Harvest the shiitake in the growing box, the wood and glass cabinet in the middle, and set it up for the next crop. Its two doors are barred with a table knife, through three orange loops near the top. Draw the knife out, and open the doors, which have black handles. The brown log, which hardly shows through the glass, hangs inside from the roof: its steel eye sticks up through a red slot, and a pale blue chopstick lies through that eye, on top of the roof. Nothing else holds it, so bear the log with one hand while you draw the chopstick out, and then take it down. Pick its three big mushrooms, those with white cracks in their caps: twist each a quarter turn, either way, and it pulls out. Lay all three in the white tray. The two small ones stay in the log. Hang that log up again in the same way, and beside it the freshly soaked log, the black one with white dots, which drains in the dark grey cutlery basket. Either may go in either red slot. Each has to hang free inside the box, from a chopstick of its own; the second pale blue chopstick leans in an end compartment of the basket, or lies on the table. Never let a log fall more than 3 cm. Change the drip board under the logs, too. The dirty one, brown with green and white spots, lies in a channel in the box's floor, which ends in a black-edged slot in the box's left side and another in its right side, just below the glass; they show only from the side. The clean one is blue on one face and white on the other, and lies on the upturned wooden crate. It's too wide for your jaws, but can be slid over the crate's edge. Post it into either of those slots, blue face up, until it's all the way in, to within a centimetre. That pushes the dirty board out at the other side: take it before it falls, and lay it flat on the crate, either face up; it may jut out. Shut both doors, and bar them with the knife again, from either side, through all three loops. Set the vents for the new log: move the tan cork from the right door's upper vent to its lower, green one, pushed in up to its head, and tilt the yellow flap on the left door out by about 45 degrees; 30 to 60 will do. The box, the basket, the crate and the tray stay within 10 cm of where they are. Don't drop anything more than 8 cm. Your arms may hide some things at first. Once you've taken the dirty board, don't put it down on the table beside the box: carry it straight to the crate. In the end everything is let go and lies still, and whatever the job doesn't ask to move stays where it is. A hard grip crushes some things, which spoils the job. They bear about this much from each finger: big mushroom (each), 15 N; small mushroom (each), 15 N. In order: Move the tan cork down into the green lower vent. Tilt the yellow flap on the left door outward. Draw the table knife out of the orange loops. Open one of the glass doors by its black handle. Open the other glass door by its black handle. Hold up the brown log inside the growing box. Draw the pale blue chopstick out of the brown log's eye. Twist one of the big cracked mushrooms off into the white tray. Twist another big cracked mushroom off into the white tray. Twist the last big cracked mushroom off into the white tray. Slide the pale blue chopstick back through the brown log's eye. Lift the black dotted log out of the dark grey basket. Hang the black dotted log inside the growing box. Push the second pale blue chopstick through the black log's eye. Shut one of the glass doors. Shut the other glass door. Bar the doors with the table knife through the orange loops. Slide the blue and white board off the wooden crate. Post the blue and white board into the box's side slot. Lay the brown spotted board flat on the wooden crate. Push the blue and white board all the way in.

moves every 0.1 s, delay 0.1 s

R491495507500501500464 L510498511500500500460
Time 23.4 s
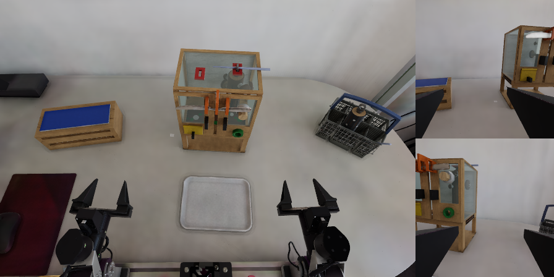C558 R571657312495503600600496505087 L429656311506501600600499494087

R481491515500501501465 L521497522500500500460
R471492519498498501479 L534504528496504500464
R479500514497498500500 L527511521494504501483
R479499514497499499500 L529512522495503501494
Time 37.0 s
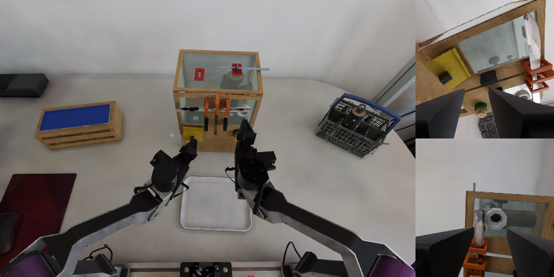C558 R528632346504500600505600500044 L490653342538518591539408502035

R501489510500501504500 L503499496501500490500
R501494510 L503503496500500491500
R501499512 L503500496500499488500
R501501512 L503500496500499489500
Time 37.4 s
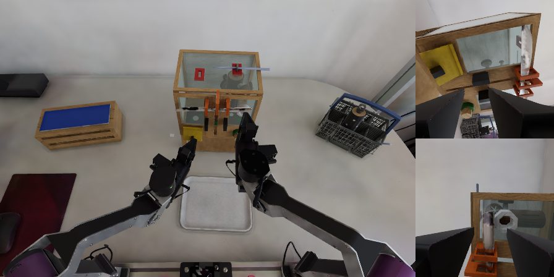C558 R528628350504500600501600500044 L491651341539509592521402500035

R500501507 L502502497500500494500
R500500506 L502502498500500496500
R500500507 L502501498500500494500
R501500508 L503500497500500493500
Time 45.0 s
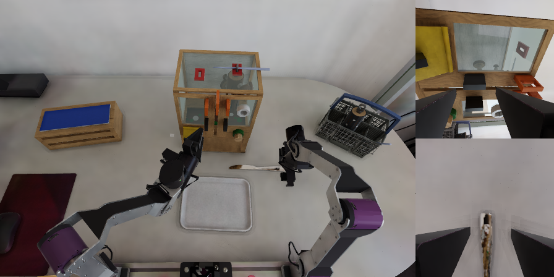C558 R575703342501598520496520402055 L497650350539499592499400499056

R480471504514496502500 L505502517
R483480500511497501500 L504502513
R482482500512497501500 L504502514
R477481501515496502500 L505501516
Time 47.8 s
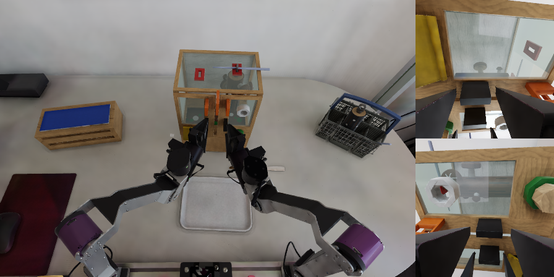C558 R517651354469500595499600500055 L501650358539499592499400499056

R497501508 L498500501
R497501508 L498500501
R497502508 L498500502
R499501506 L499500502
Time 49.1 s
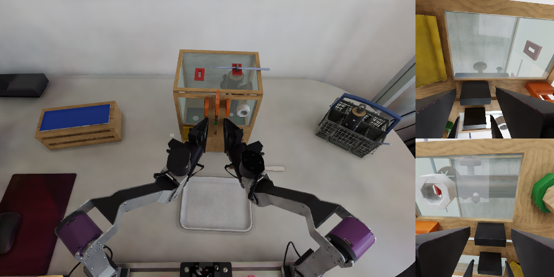C558 R516651358470500595500600500055 L501650358539499592499400499056

L499500501
L498500501
L498500501
L499500501
L499500502
L498500502
L498501501
L498500501
L499500501
L499500502
L499500502
L498500501
L498500501
L498500501
L499500502
L499499502
R499500501500499501470 L499500502500500501470
R498500501500499501470 L500501503500500501470
R499499501500500500484 L500501503499499501484
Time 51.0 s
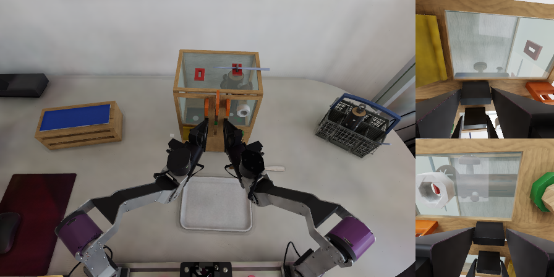C558 R515651358469500595500600500039 L501650358539499592499400500039

R500500501500500500491 L500500503500499500491
R500500501500500500490 L500500502500500500491
R500500501500500500490 L500500502500500500491
R501500494500498500490 L497500496500502501490
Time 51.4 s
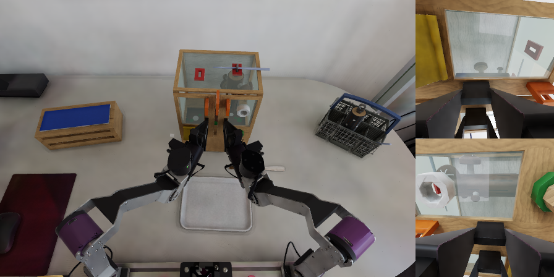C558 R515651358469500595500600501036 L501651358539500592500400500036

R502500488500496500490 L495500489500504501490
R506500477500492500490 L490501480499508500490
R511500470500490500490 L485501473499509500490
R519500467500489500490 L477501470500510501490
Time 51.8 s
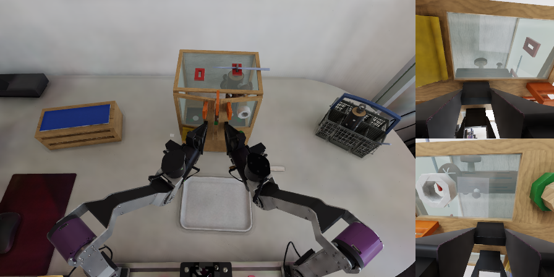C558 R517651354461500592500600500036 L499651354546500589500400500036

R523500467500489500490 L473501470500511500490
R518500477500494500490 L479501480500507500490
R522500481500494501490 L475501485500506501490
R528500480500491501490 L470500483500509500490
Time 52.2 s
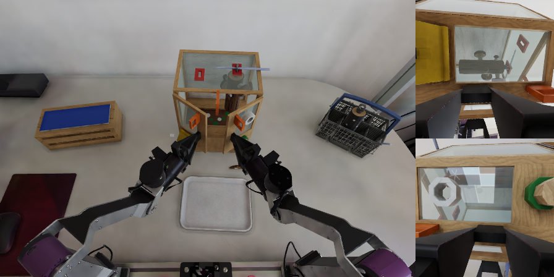C558 R523651344448500585500600500036 L492651345558500581500400500036

R523500484500494500490 L474501487499506500490
R527500488500494500490 L471501492500506500490
R533500489500491500490 L466500493500509500490
R529500493500496500490 L469501497500505501490
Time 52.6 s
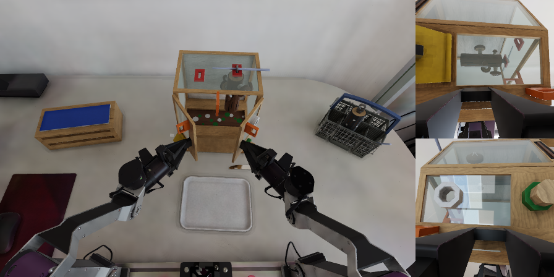C558 R532651338435500576500600500036 L483651339570500572500400500036

R527500498500498501490 L470501502500503501490
R527500500500496501490 L472501504500504500490
R527500503500497500490 L471500506500502500490
R521500503500498500490 L476501507500501500490
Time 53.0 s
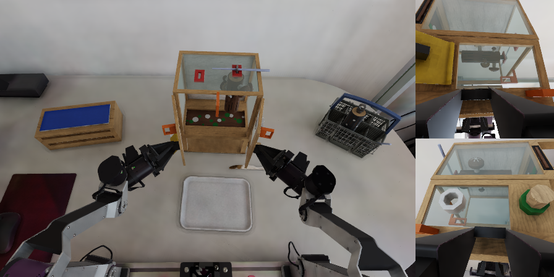C558 R540651336428500570500600500036 L475651338577500564500400500036

R518500504500499500490 L479501508499500500490
R516500505500500500490 L482501508500500500490
R515500505500500501490 L483501508
R514500505 L484501508500498500490
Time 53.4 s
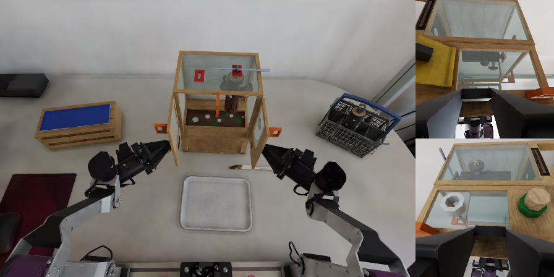C558 R545651336424500565500600500036 L470651339581500559500400500036

R514500506500501500490 L484500508500499500490
R514500506500501500490 L484499508
R514500506500501500490 L484500509500498500490
R512500505 L486500508
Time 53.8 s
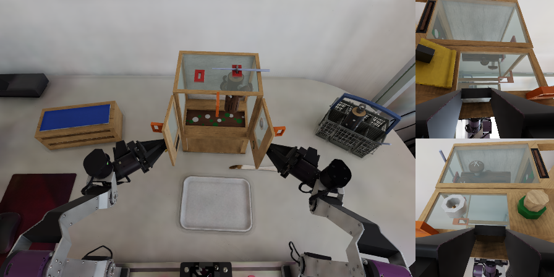C558 R548651337422500562500600500036 L468651339583500556500400500036

R509500505500503500490 L488500507500496500490
R508500504500504500490 L490500506500496500490
R507500504500504500490 L490499506500496500490
R507499504500504500490 L490499506500496500490
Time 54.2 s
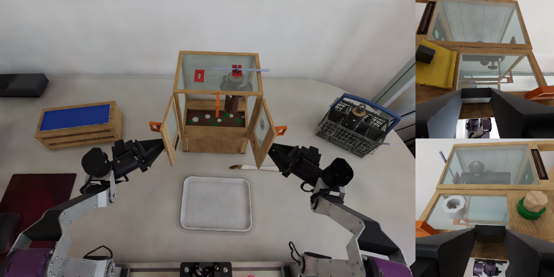C558 R549651337421500562500600500036 L467651340583500556500400500036

R507499504500504500490 L491500506500496500490
R507500504500504500490 L491500506500496500490
R507501504500504500490 L491499505500496500490
R507500504500504500490 L491499505500496500490
R507499504500504500490 L491500506500496500490
R507500504500504500490 L491500506500496500490
R507500504500504500490 L491500506500496500490
R507500504500504500490 L491499506500496500490
R507500504500504500490 L491499506500496500490
R507500504500504500490 L491500505500496500490
R507500504500504500490 L491500505500496500490
R506500504500503500490 L491500506500496500490
R506500504500503500490 L491499506500496500490
R506500503500503500519 L491499506500496500540
R506500503500503500518 L491500505500496500540
R500500500500501500512 L496500502500499500530
L498499501500499500510
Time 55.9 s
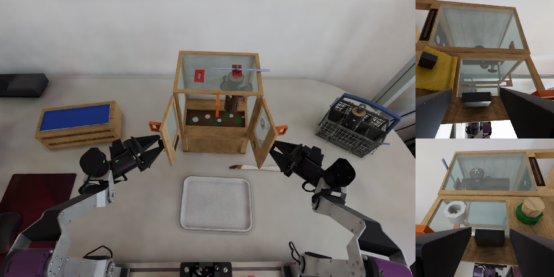C558 R551651338424500565500600500052 L465651341581500558500400500071

R498500499 L498499501
R498499499 L498500501
R498499499 L498500501
R498499499 L498500501
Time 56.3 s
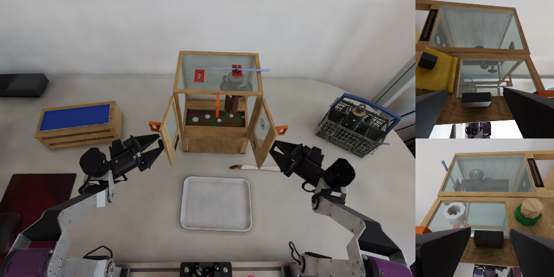C558 R551651338424500565500600500053 L465651341581500558500400500076

R505499492 L486500492
R512499486 L474499484
R509499489 L478498488
R509495494 L492495484506496505500
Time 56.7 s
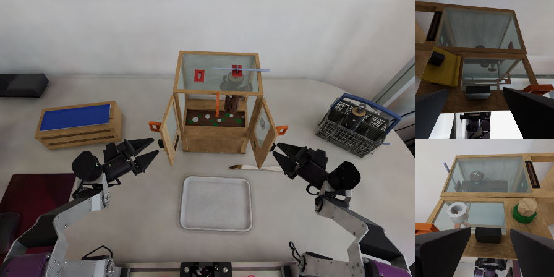C558 R555651336425500566500600499053 L459651338581500558500400500076

R511491495501500500500 L503493474511496509500
R507484510501502500500 L512489468514496510500
R498478523501503500500 L519488469515496511500
R495482518 L515491479509498506500
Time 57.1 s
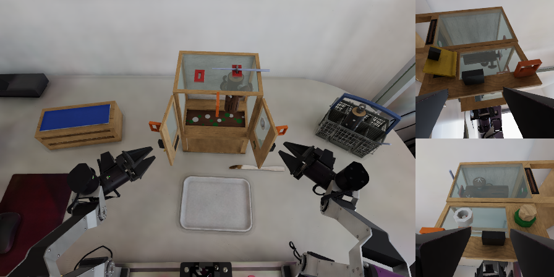C558 R558648338427501568500600499053 L461649329577502564513402487076

R493482518501501500500 L517491483510498506500
R493480525500503500500 L520494485512496510500
R493483518 L517495486508499507500
R493483519502501500500 L520495491509499507500
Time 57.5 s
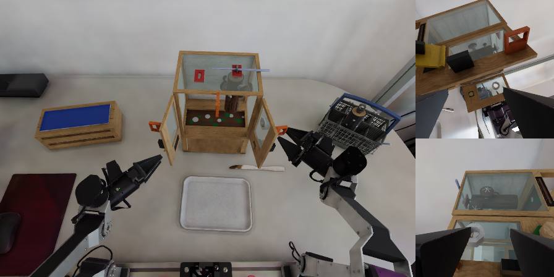C558 R557641346430500571500600500053 L467647324573501568525406475076

R494481525500502500500 L525497497512496511500
R494485518 L521499495506500507500
R494482519502501500500 L523499497506500508500
R493481526501503500500 L527499503511496512500
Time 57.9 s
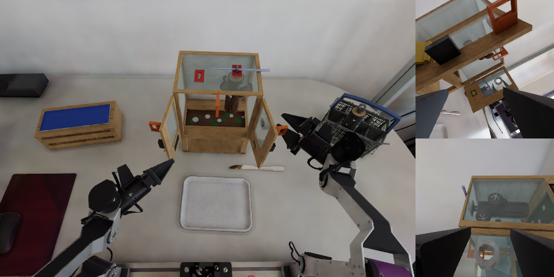C558 R556635354433500574500600500053 L475646322570502572538414465076

R493486519 L523499500507500507500
R493483519501501500500 L524501501506500507500
R493480525500503500500 L527500505510496511500
R492485519 L523500502506499508500
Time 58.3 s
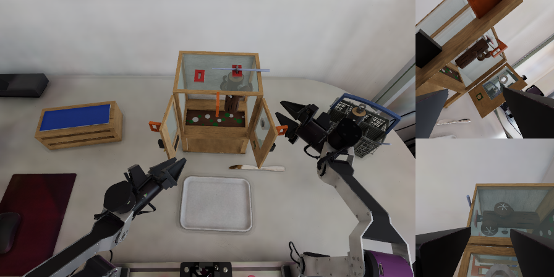C558 R555630362436501577500600499053 L483646324565502576551425458076

R492483519502501499500 L524502502506499508500
R493481526501503499500 L526501505511496512500
R493485519 L523502502507499508500
R492483519501501500500 L522504505506499508500
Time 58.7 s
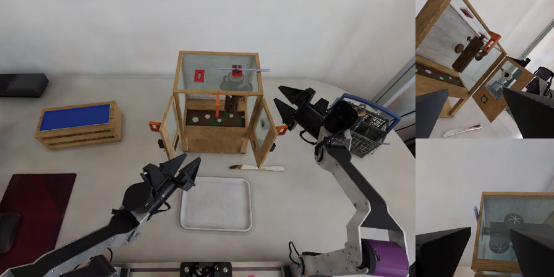C558 R553624371440501580501600500053 L491646326562501578562438452076

R492481526500502500500 L523505510509496512500
R492486519 L518504507506498508500
R491490514 L517508510506498509500
R489494515501500500500 L517509516509495513500
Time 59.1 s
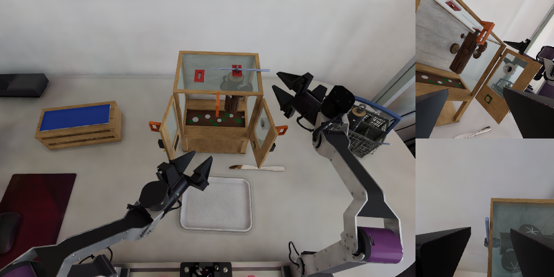C558 R552618379442501581501600500053 L498647329559501581572452449076

R486497517 L519515521509495515500
R486498516 L517519524509496515500
R486500515 L513521528509495515500
R486500515 L510523531509494516500
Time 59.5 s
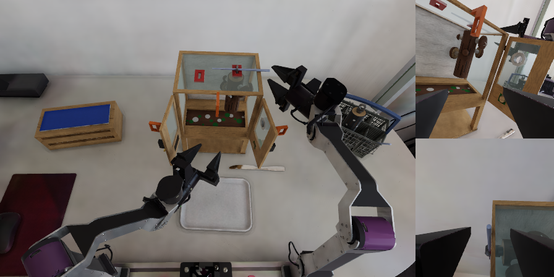C558 R548618385443500582501600500053 L504651336553501585582476448076

R489500509 L510520535507495513500
R494499503 L510517537505497509500
R496498500 L510513537505498508500
R496498499 L510509538503499505500
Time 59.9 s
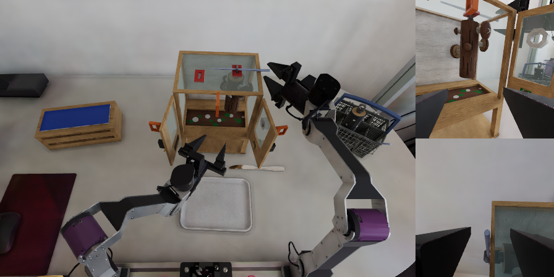C558 R546618388443500582501600500053 L509657349549501587587496451076

R496499499 L511505539
R496499499 L510503540500500501500
R496498499 L506502527
R496498499 L506502527501501501500
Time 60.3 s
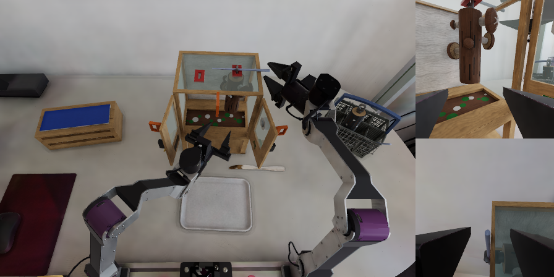C558 R546618388443500582501600500053 L513658362549500587587499451076

R496499499 L510502532
R496499499 L510502539500501501500
R496499499 L506502527
R496498499 L506501527
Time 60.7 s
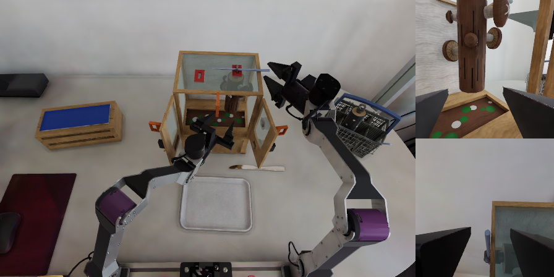C558 R546618388443500582501600500053 L517659373552500586586500448076

R496498499 L510501529
R497498499 L509501528500501500500
R498499500 L508502523
R498499500 L507502520
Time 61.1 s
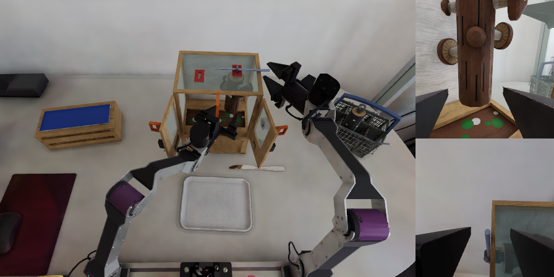C558 R546618388442500582501600500053 L521658382553500585585500447076

R498499499 L507502517
R498499499 L503501511
R498499500 L502501509
L502500510
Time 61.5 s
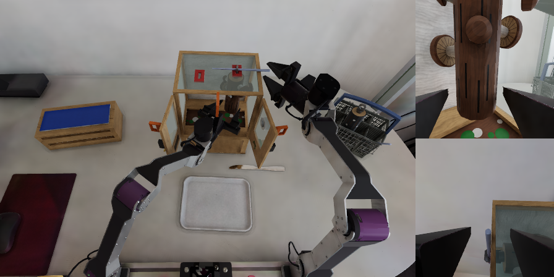C558 R546618388442500582501600500053 L523659387553500585585499447076

L502500510
L502501509
L502501509
L502502509
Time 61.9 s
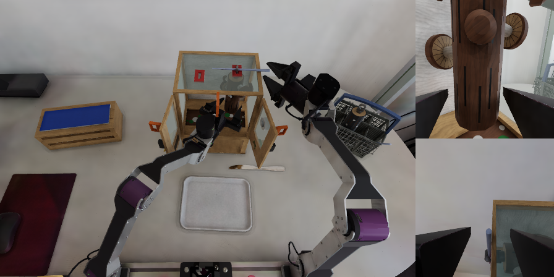C558 R545617388442500582501600501053 L525658389553499585585499447076

L501501508
L499501505
L498501503
L497501503
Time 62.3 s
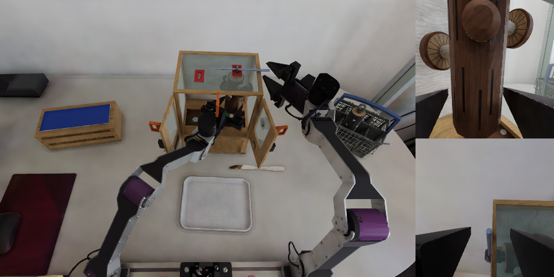C558 R545617388442500582501600501053 L526659391553500585585499447076

L497500503
L497500502
L498500502
L498500502
L498500502
L498500502
L498500502
L498500502
L498500501
hold
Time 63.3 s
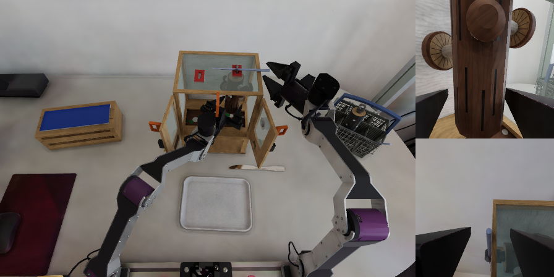C558 R545617388442500582501600501053 L526659392553500585585499447076

hold
hold
R499500499 L503501501500500501460
R497499499 L505501502499500502460
R497499499 L504501501499500501460
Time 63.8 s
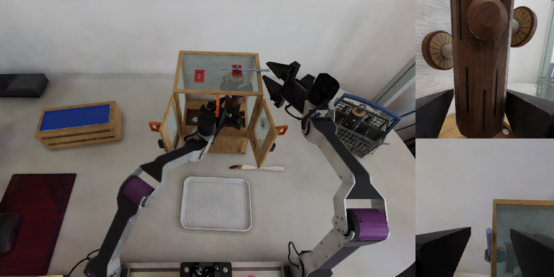C558 R545617388442500581501600501053 L526659392553501585585500447057

L503500500500500500460
L502501499500500500460
L501501500500500500460
L501497500
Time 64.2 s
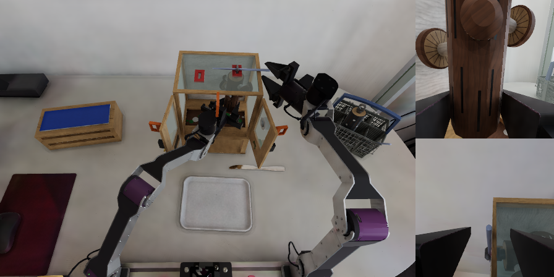C558 R544617388442500581501600501053 L526659393553501585585501447051

L502495499
L502494499
L502496499
L501497499
L501497499
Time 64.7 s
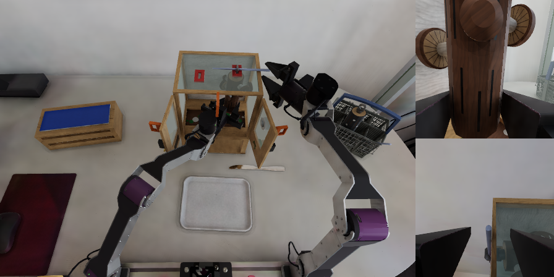C558 R544617388442500581501600500053 L526659393553502585585501447051

L501497499
L501497499
L501497499
L501497499
L501497500
L501498500
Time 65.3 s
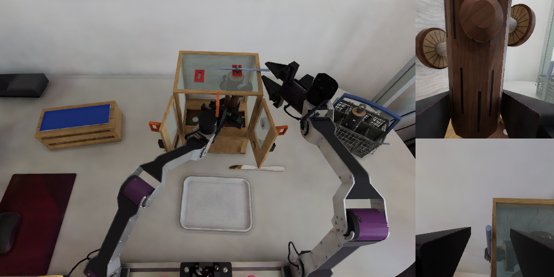C558 R544617388442500581501600500053 L526659393553503585585501447051

L500498500
L500498500
L501498500
L501498500
L501498500
L500498500
L500498500
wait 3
R500500500500501500460
R500500500499501500460
R499500499500500500461
R499500500500500500480
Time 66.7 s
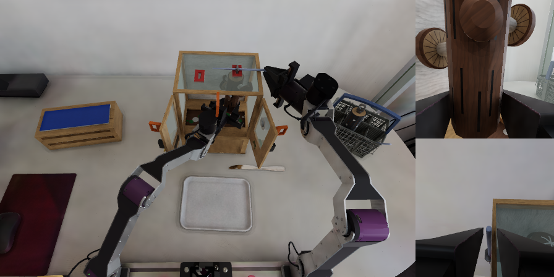C558 R545617388443501582501600500013 L526659393553503585585501447051

R499500500500500500495
R499500500500499500495
R499500500500499500495
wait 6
R511499499
R522498499
R533498498
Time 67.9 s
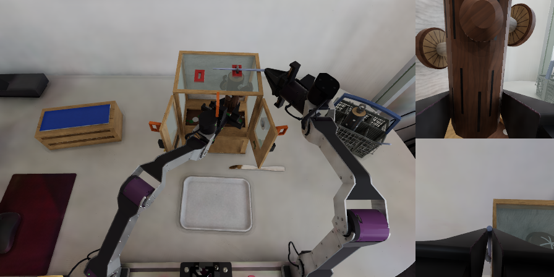C558 R546617387442501581501600500006 L526659392553503585585502447051

R539499499
R532499500
R532498500
R535498500 L501498500
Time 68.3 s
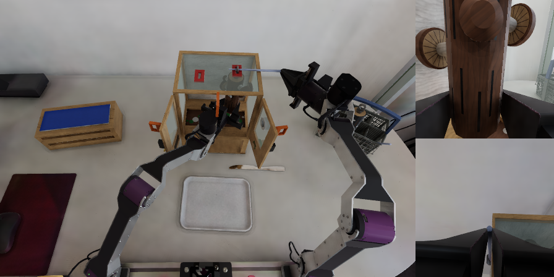C558 R558617387441501581501600500006 L526660392553503585585501447051

R532498500 L501498500
R516497487 L500497500
R502496473 L500496500
R484496474 L500503500
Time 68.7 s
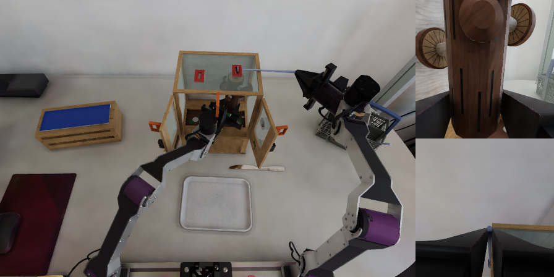C558 R568617384443501582501600499006 L526660392553504585585501447051

R473495483 L500511500
R465498493 L499516498
R464500498 L498517495
R470503500 L493507483
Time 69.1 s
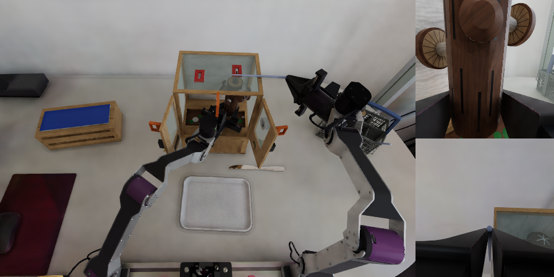C558 R558616378442501582501600500006 L526666392553505585585501447051

R475505500 L488498473
R487503500 L490490464
R496501500 L494491461
L498491467
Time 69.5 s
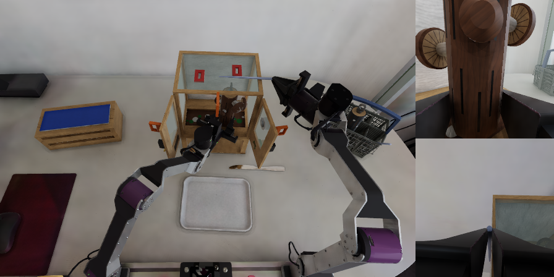C558 R549617378441501581501600500006 L522670382552505585585502448051

L499488467502501498490
L497487464502500497490
L498488466502501498490
L500489464502501498490
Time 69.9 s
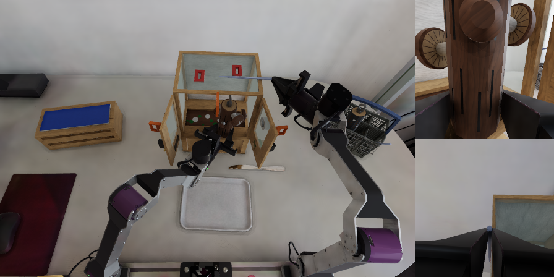C558 R549617378441501581501600500006 L520670369552505585585501448051

L498489463
L499490465502501498490
L497490465502502498490
L493490466
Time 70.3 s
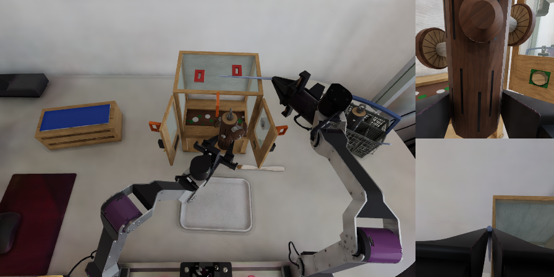C558 R550617378442501581501600500006 L520669356552505585585502448051

L493491467
L497491479
L496492484
L492492485
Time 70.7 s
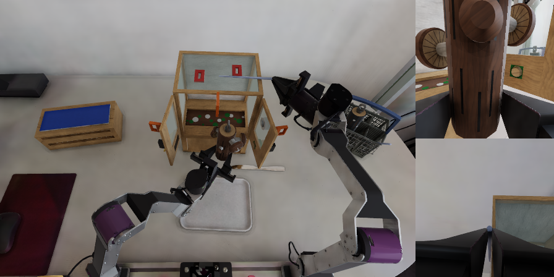C558 R550617378442501581501600500006 L517669346553505585585502447051

L492492484
L495492486
L496492489
L497492491
